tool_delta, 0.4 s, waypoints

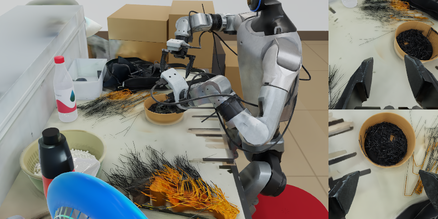R 35 487 1131, -22 82 -52, -94 -3 35, 82. L -1 492 905, -56 54 63, 72 -8 69, 41. Camera 612, 0 49 87, 100 0 0

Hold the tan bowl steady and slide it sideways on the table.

R506505509505496491500 L518509529493498503492
